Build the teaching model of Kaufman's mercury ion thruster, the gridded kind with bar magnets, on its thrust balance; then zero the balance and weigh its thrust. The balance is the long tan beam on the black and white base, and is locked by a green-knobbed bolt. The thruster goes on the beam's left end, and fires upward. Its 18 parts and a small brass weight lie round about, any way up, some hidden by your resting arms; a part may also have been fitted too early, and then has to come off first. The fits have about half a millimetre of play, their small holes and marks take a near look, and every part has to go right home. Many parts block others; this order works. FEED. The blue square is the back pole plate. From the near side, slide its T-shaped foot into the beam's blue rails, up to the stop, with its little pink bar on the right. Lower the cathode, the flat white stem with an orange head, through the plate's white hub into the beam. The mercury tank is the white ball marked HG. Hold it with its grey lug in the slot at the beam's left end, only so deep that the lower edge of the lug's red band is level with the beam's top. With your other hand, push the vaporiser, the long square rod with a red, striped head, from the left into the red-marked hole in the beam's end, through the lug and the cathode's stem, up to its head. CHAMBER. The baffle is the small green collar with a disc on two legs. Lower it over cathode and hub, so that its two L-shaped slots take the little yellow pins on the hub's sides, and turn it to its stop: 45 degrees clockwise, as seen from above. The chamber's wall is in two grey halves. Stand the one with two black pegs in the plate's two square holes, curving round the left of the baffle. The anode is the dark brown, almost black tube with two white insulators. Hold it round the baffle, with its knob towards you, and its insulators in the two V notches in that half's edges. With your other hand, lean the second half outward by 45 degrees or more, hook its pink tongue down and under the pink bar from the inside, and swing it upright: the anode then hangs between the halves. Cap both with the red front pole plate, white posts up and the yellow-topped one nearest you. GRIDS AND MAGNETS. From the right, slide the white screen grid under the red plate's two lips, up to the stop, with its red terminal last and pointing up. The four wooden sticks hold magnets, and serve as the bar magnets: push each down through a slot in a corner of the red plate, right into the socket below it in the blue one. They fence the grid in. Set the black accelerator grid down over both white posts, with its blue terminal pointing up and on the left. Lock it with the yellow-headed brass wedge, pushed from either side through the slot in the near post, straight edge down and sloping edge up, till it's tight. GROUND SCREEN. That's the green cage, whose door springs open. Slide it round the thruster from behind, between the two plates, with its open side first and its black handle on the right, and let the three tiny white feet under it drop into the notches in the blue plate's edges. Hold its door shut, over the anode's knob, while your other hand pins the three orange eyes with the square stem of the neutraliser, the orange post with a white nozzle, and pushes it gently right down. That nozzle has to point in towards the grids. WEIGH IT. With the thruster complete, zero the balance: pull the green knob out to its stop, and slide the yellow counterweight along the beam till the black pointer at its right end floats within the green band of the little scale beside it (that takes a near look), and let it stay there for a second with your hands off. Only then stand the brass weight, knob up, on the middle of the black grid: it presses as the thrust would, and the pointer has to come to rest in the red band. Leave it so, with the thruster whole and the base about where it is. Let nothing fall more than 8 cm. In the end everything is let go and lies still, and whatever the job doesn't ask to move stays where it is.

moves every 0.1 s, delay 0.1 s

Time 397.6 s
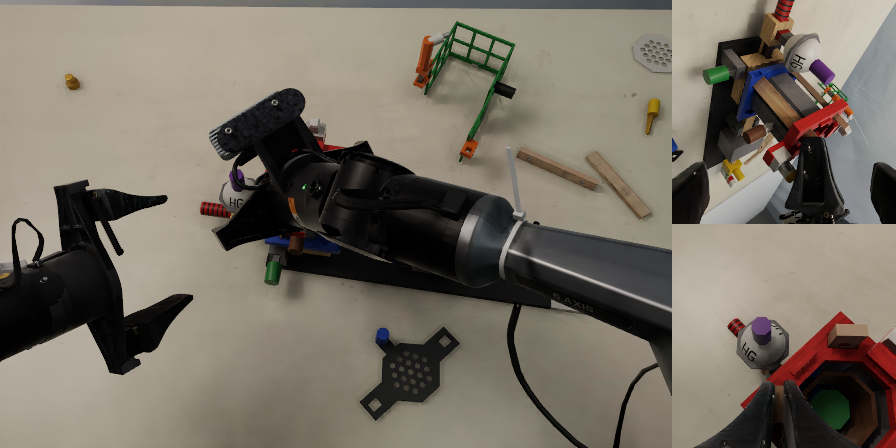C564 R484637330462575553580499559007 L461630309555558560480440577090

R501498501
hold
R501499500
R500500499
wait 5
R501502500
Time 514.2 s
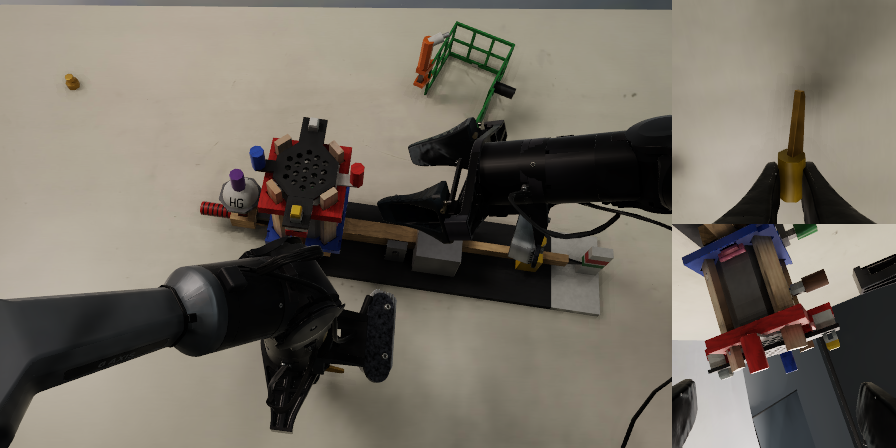C564 R514627327414549516464466413090 L491662292500600505487505401013

L453454518516505502490
L447456517517504503490
L444458515518503504490
L443460513518502505490
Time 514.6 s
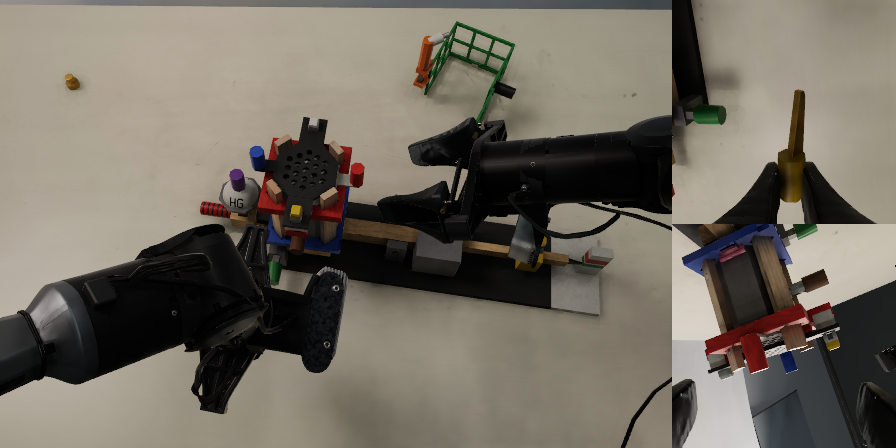C564 R514627327414549516464466413090 L478646297500597523481523404013

L441462511519501506490
L439464509519500506490
L444468510519498505490
L450471511519496504490
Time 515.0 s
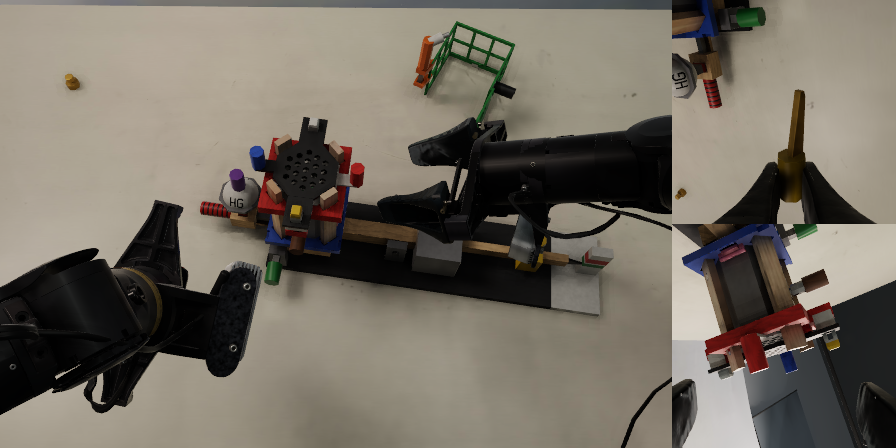C564 R514627327414549516464466413090 L459634300496590543477541412013

L475478521518496500490
L499483531518496496490
L525490539516497490490
L541494544515499487490
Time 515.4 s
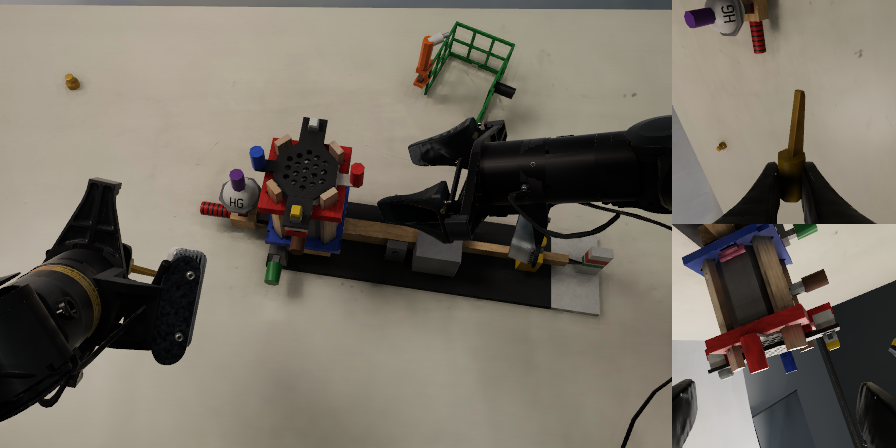C564 R514627327414549516464466413090 L452627306493580560479557421013

L550500543512501485490
L554501540510502483490
L549506531507503485490
L543509523505503487490
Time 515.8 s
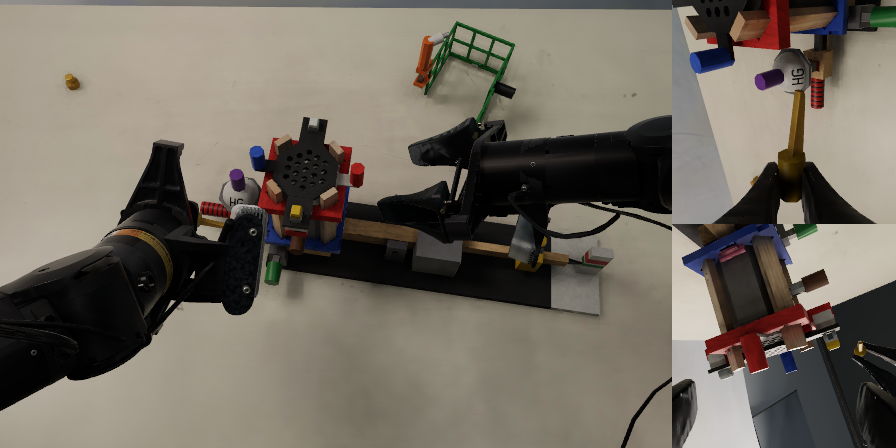C564 R514627327414549516464466413090 L467630319504573568485568428013

L528509514503501491490
L517508508502500494490
L509503503501500496490
L505501501
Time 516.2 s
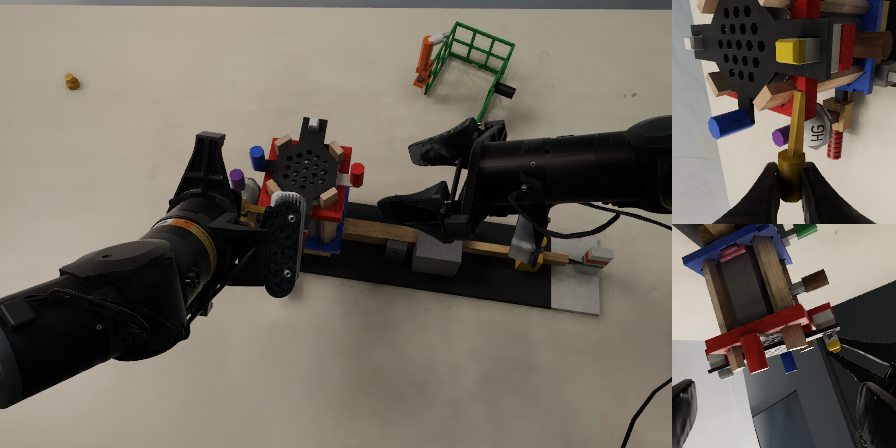C564 R514627327414549516464466413090 L475633324511570570489571431013

L502500501
hold
hold
hold
